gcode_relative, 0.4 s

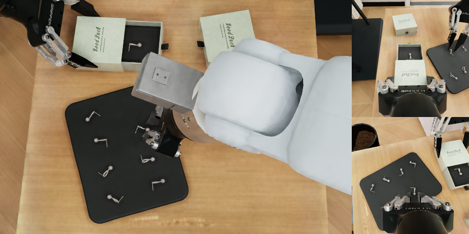R 476 79 490, 10 42 -90, 97 -22 0, 18. L 614 172 491, -1 -57 -82, -100 2 0, 78. Camera 303 2 1160, 28 6 -96, 6 -100 -4

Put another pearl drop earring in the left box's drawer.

T1 G91 G1 X0.2 Y0.7 Z-0.4 A-0.2 B-0.2 C0.1 S4.6
T2 G91 G1 X0.0 Y0.0 Z0.0 A0.0 B0.0 C0.0 S71.4
